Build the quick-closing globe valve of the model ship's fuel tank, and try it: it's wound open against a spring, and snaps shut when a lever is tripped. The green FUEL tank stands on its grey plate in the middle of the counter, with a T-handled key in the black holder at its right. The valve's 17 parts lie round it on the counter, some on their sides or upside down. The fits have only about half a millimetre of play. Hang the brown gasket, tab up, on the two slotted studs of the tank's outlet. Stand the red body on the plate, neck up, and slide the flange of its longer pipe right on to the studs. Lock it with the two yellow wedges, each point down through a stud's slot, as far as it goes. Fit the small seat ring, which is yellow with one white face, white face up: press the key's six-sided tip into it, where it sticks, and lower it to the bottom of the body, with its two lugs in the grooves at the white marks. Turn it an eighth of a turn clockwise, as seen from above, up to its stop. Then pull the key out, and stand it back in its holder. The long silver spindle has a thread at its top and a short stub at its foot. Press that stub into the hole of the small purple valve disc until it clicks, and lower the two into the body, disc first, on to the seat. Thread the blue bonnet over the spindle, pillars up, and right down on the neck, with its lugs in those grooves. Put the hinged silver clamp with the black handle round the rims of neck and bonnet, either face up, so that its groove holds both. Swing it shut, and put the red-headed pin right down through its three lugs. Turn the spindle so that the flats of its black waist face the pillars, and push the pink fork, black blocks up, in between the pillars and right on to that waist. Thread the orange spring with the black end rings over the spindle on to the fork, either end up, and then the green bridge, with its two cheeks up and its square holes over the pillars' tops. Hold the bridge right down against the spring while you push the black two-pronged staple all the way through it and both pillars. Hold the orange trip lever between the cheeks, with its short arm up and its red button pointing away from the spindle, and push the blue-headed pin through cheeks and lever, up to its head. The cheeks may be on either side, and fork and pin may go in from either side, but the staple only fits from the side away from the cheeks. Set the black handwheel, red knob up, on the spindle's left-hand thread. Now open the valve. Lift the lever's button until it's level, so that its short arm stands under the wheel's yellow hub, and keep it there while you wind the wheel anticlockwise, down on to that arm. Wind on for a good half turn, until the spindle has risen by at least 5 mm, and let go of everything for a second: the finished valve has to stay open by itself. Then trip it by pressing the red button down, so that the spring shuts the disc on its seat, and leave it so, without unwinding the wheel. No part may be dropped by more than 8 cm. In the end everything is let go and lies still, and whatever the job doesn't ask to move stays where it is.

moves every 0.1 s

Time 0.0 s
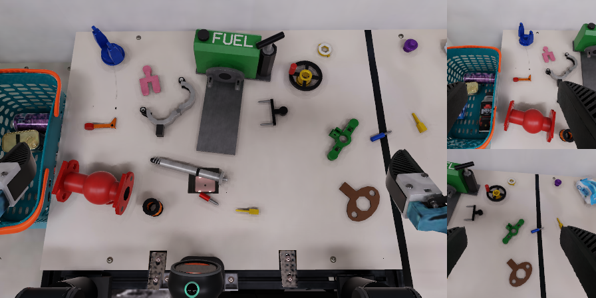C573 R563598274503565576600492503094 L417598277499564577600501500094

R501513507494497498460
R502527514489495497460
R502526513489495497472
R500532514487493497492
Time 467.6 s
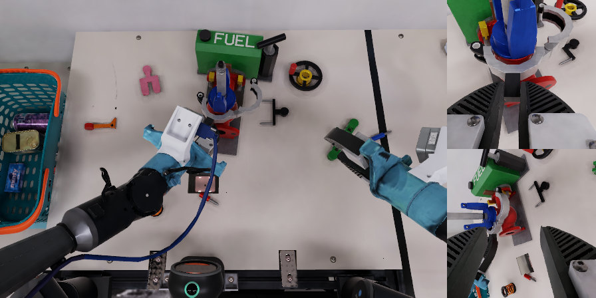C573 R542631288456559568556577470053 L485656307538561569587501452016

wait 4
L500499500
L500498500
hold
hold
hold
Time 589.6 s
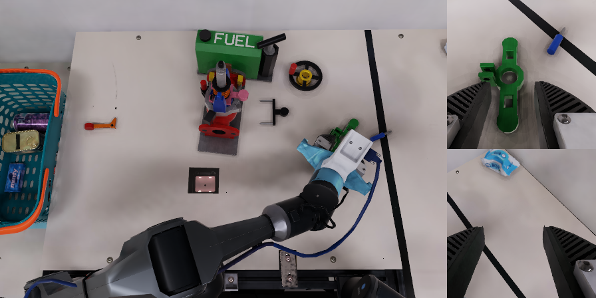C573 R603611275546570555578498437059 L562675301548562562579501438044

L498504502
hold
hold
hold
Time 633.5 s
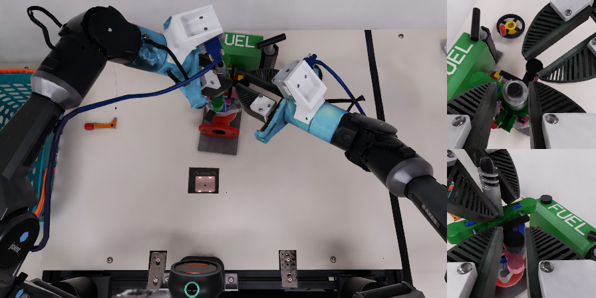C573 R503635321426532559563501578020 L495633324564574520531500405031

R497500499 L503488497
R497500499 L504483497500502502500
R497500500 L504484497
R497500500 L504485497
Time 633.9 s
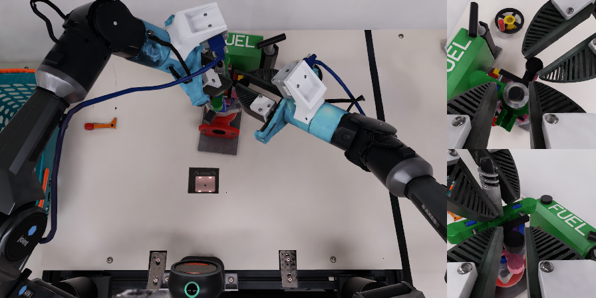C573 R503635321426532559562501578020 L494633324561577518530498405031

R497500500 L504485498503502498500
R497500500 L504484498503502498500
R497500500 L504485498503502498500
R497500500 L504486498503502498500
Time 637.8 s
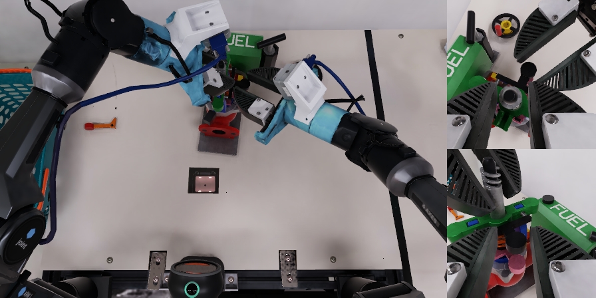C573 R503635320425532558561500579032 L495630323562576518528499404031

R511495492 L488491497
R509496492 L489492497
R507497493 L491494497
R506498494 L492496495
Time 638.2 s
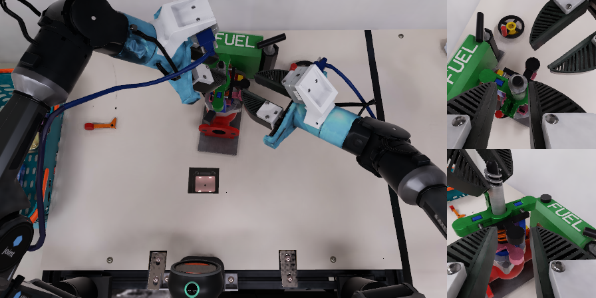C573 R506633318425531558562500579032 L491627323563575520530501405031

R506498495 L492498494
R506498495 L492498493
R505498496 L493498493
R503498497 L495499494
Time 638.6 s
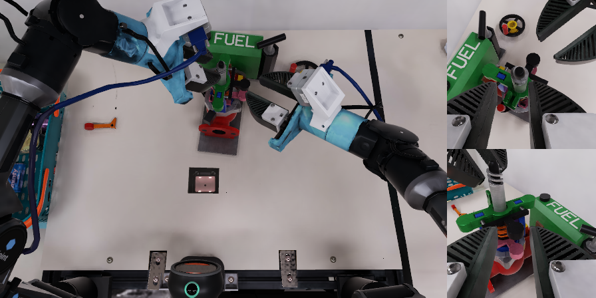C573 R508633316425531558561500579032 L489625323563575521530501405031

R502499498 L498500494
L499502495
L500502495
L500502495
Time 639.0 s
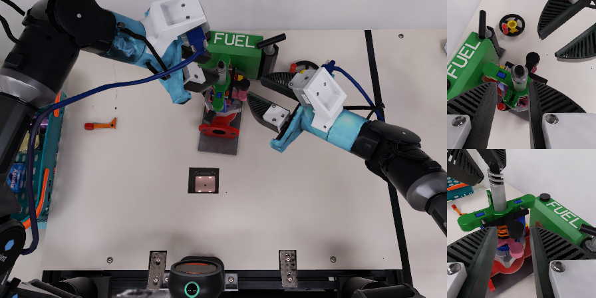C573 R508632316425531558561500579032 L489625322563575520530501405031

L500502495
L500502496
L500501497
hold
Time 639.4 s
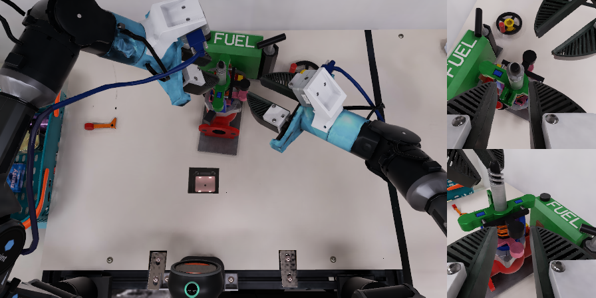C573 R508632316425531558561500579032 L489625321562576519529500404031

hold
hold
R513499495499507500521 L489499500502500501521
R527498490497512500521 L477498500503500502521
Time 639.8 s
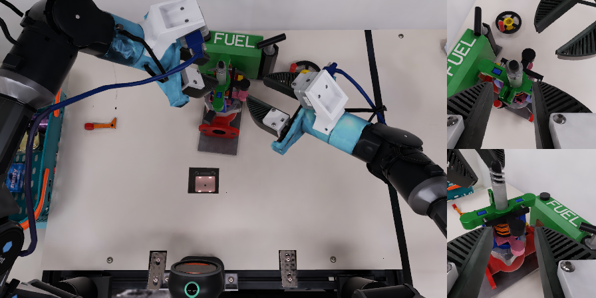C573 R510632314426532560563500578046 L487625321562576519529500404045

R536500489496517500512 L465501502504500504513
R538503492496519501500 L459504504505500506500
R534505493496518500500 L461507504505500506500
R532507493496517501500 L459510503506500508500
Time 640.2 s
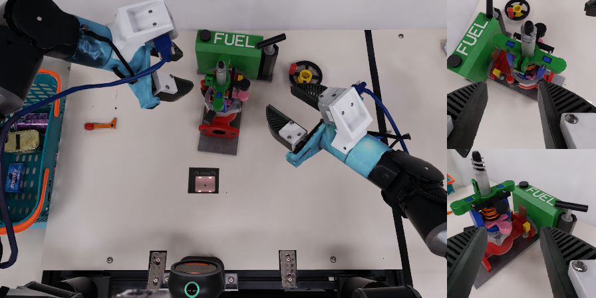C573 R521632310438534571576503565052 L475626321559577522529506404052

R531507492496517501500 L457512503506500509500
R532509491496518502500 L454513504507500510500
R523506495497513501500 L467509505505500507500
R523507495496513502500 L467511505505500508500
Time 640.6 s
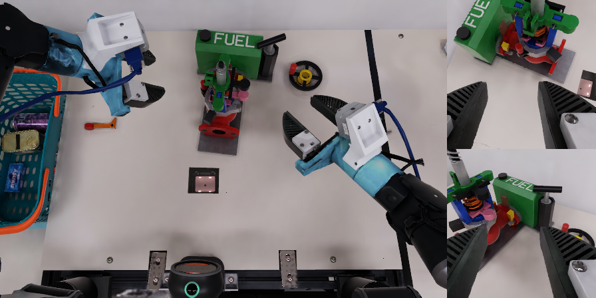C573 R529634307449536578585506552052 L463629321554580525527512405052

R524508493496514502500 L463513505505500508500
R528511491495516502500 L457516503505501510500
R521509494496512501500 L467512505504500508500
R520508496496512502500 L467514505503500508500
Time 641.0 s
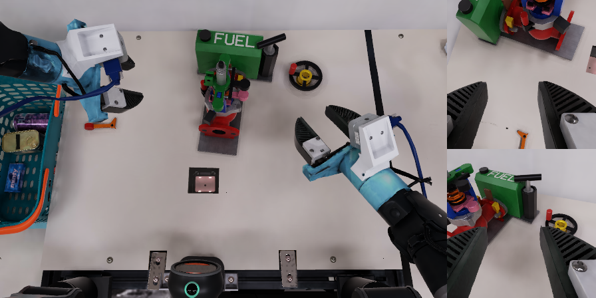C573 R536637304460538583591508540052 L452633321548583527525517405052

R521508497496513502500 L465517505503500508500
R523509496495515503500 L460521504502501509500
R517508498496512502500 L468516504502501508500
R516508498495511502500 L468518504501501508500
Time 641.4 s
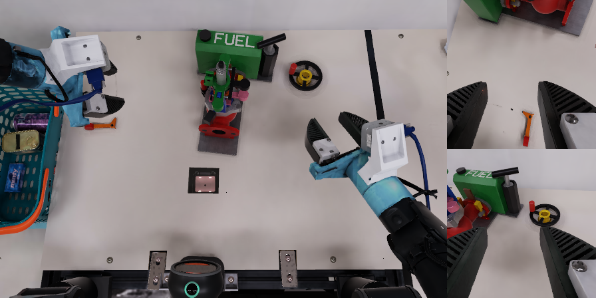C573 R542639303471540587596513526052 L442637320543586527522519404052

R517509497494512502500 L466523504500501508500
R520510496493513503500 L462529503499501508500
R515509497495510502500 L470524504499501506500
R513512496493509502500 L470526503498501506500
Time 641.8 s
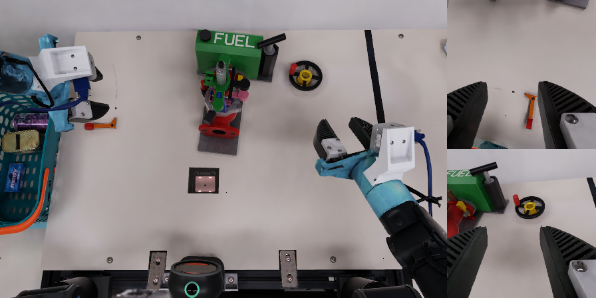C573 R548641302481544587598517513052 L433643320539588526519519404052

R512514495491509502500 L468529502497502506500
R513517494489511503500 L463534501496502507500
R510512496492508503500 L471527501497502506500
R511509498493510503500 L471528499497502506500
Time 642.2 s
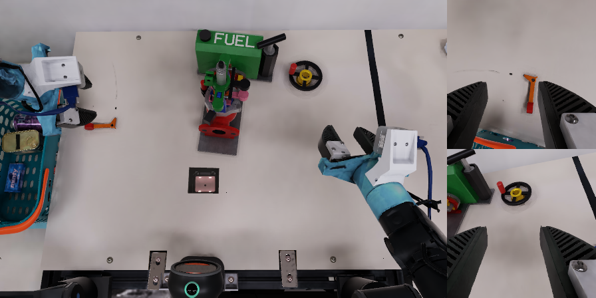C573 R552646300488553584598521501052 L424650319536591522517517403052

R512507500493511503500 L468529497497502506500
R515509500492513503500 L464534495496503506500
R511506501495510502500 L472527496497502505500
R514506503495512501500 L472527494496503505500
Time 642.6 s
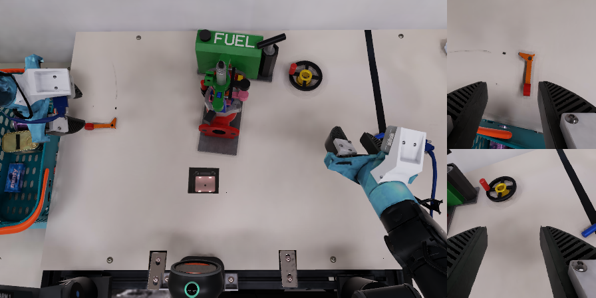C573 R556648299496558581596525487052 L416658317533592518514514402052

R518506506494515500500 L469529492496503504500
R517505506495514499500 L474526493496503504500
R519507506494516500500 L481520495497502503500
R520509506492517500500 L489512498498501503500
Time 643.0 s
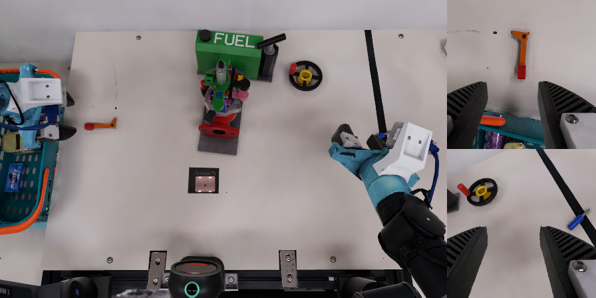C573 R561650300508563578592525471052 L409663316532593515511512401052

R521512506489520501500 L494508500
R521514504488521501500 L495507500
R520515503487522501500 L496507500
R519516502486522501500 L496507500
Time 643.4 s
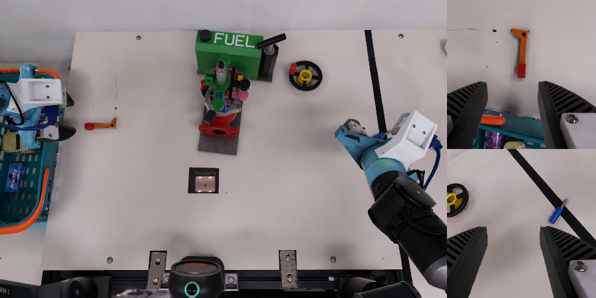C573 R567654302522572566583522448052 L409664315531594515511512401052

R518515503486522500500 L496506500
R517515502486521500500 L498503501
R516515502487521500500 L499501501
R514515502487521500500
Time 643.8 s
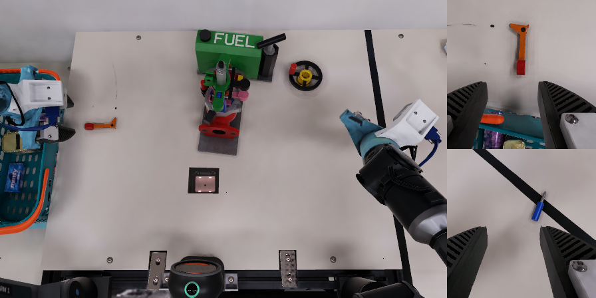C573 R572659303535580549569514429052 L408665315530594514511511401052

R510511501490515500500
R510510500491515499500
R510510500492514499500
R510510500492514499500
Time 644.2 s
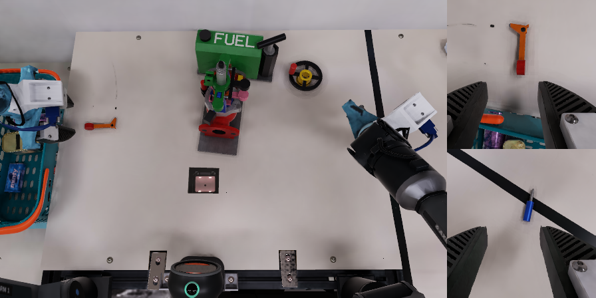C573 R574662304541583537557508418052 L408665315530594514511511401052

R508507499494511499500
R507506499494510499500
R507507499493511499500
R508508500493512499500
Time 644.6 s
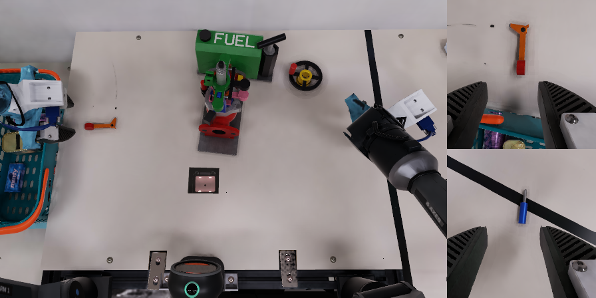C573 R576663305544585528548504413052 L408665315530594514511511401052

R508508499493512500500
R506506498494509499500
R504504498496505499500
R503502497497503499500
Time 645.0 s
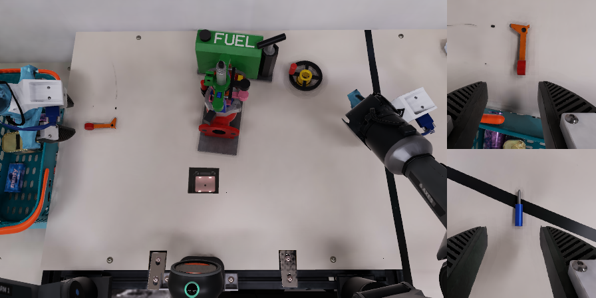C573 R577665305546586522542501409052 L408665316530594514511511401052

R502502498497502499500
R502502498497502499500
R502502498498502499500
R502501498
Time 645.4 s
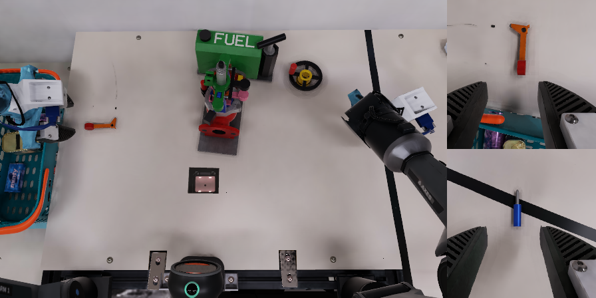C573 R578665305547586520540500408052 L408665316530594514511511401052

hold
hold
hold
hold
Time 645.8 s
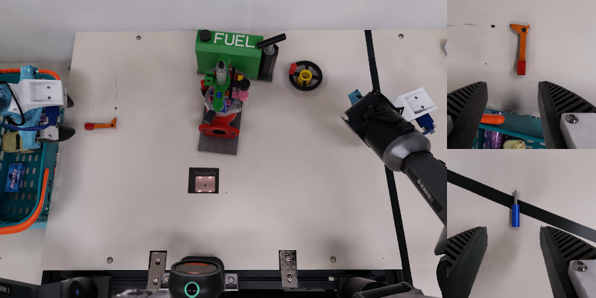C573 R578665305547586519540499408052 L408665316530594514511511401052

hold
R504508502500500500485 L505509499497502498477
R509516504500500500485 L510517499494503496477
R510521505500500500491 L512522498492504495486
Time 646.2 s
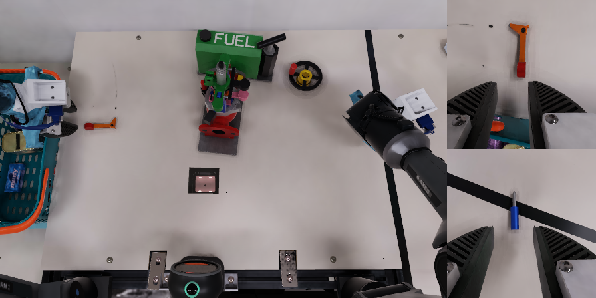C573 R579668305547586518538499408039 L409668316531594511510508401030

R510520505 L513521496493505495500
R507516503 L512514495494504495500
R506513502 L511510496496503496500
R505512502 L511508497497502497500
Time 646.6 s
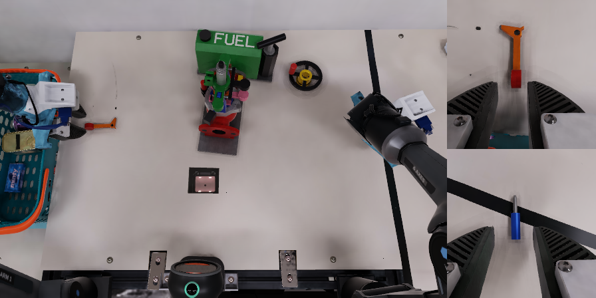C573 R582672307547586518538499407038 L411674316534594505508502400030

R505511501 L510507497498502497500
R505511501 L509507498499502497500
R505510501 L508508499
R504510500 L507509499
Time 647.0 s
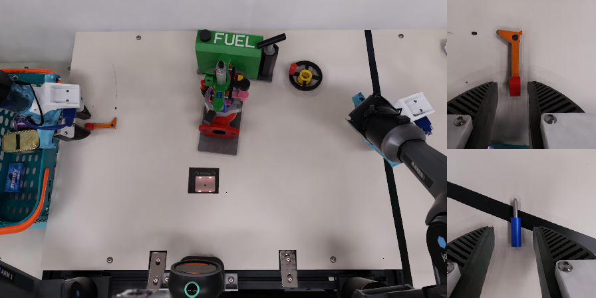C573 R583675308547586518538499407038 L413676316535594503506501400030

R504509500 L507509498
R502507499 L506506497
R501505499 L505504497
R500503499 L505502497
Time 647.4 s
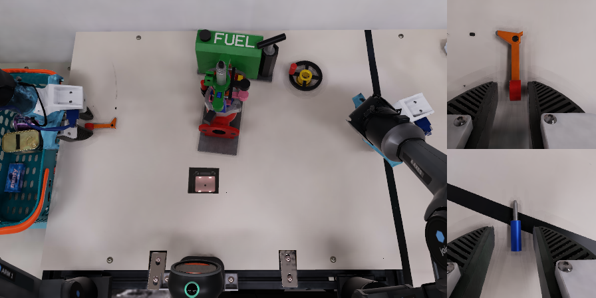C573 R584676308547586518538499407038 L413677316535594503506501400030

R500503498 L504502497
R500503498 L504502497
R500502499 L504502497
L503501497
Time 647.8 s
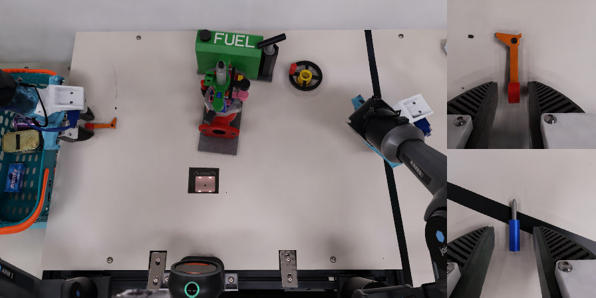C573 R584677307547586519539499408038 L414678316536593503506501400030

L502501498
hold
hold
hold
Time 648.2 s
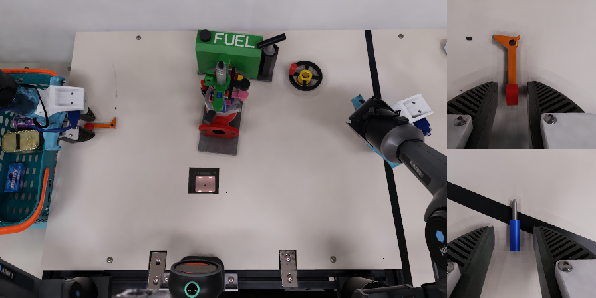C573 R584677307547586519539499408038 L414678315537593503506501400030

R500500500500500500462 L500500500500500500470
R500500500500500500462 L500500500500500500470
R500500500500500500477 L500500499500500500484
R500500500500500500491 L500500499500500500490
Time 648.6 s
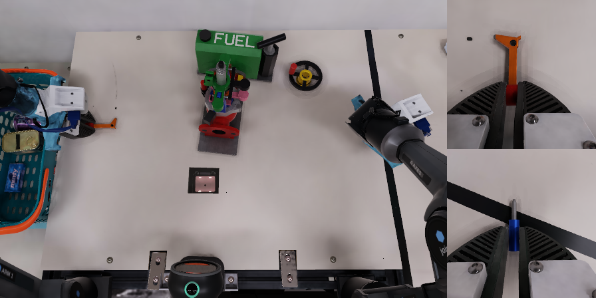C573 R584677307547586519539499408010 L414678315537593503506501400011

R500500500500500500491 L500500499500500500490
R500500500500500500491 L500500499500500500490
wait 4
L500490499500499501490
L500481499502499501490
L503467500506500504490
L506457501510501507490
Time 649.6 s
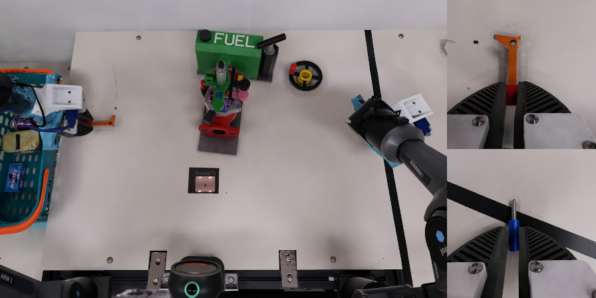C573 R584677307547586519539499408010 L414674315536593506506504400011

L506465500509501507490
L508465500511501508490
L508464501515500510490
L506469502513500509490
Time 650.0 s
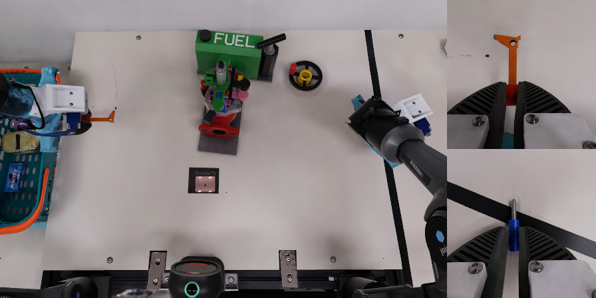C573 R584677307547586519539499408010 L419662314528594517503517401011

L507465503516501509490
L508461502518501510490
L506468502515501508490
L507465501517500507490
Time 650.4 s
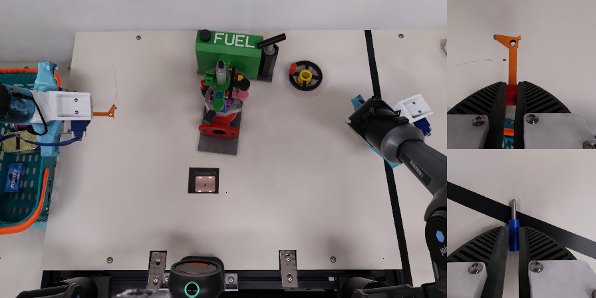C573 R584677307547586519539499408010 L422652313521593531498532405011

L509462499519500507490
L507468500516500506490
L508464499518501506490
L509460498521501506490
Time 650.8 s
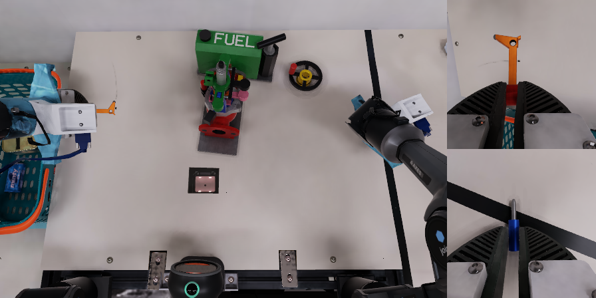C573 R584677307547586519539499408010 L426643311516587546494548412011

L507468499517501505490
L509467503519501504490
L512467505521501504490
R500490500 L516463506525503504490
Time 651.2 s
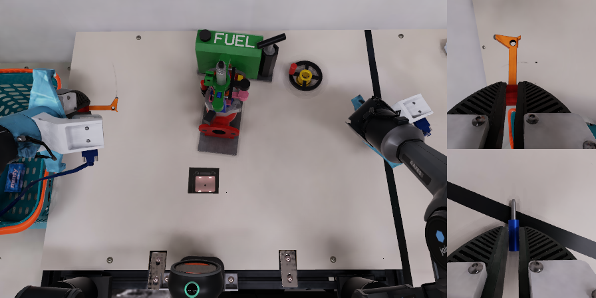C573 R584677307547586519539499408010 L430635310513578561489563423011

R500481499 L518461507527503503490
R491471504501497500492 L519462509527504501490
R482463511502494501492 L521464509526504500490
R481467513503494501492 L516470509520504500490
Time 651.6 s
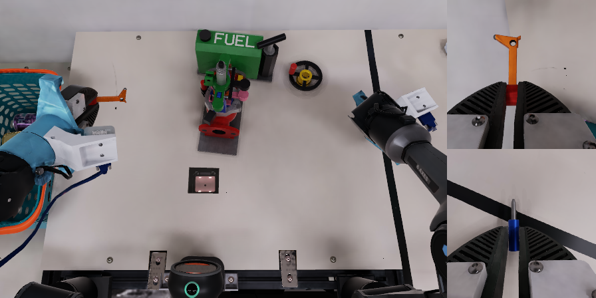C573 R582671308547586520542498409010 L436628311515561578483579441011

R473470514503491501492 L518472508518505498490
R468472514503490502492 L520474507517506497490
R462470515504488502492 L524474506518507496490
R470476513503491502492 L519476505515505497490
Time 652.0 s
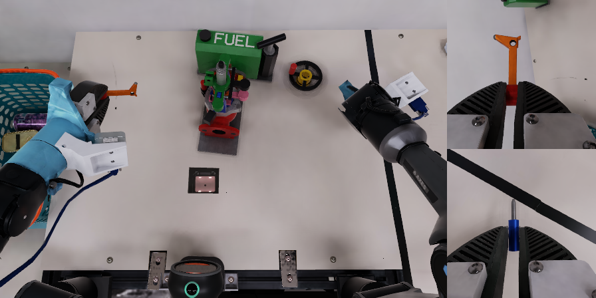C573 R573664313543586527552500415010 L442624312521550584481587454011

R469476511503491502492 L519476507515506496490
R465475510503489502492 L521476508516506495490
R461472510504488502492 L525475508518507494490
R468476508504490503492 L521478507515506495490
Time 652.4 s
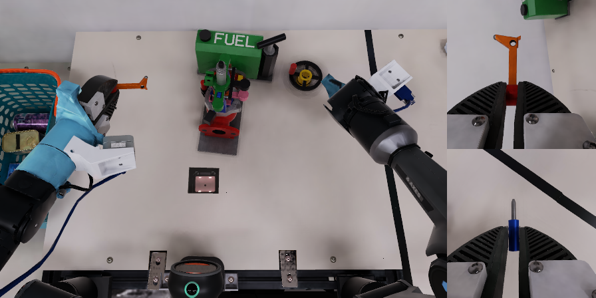C573 R563658316539586533562503422010 L448621313529537588481593468011

R467476506503490503492 L517483514514503497490
R463475505503489503492 L514486522513501497490
R458472505504487503492 L512488528514500496490
R466476504503490503492 L508487522512500496490
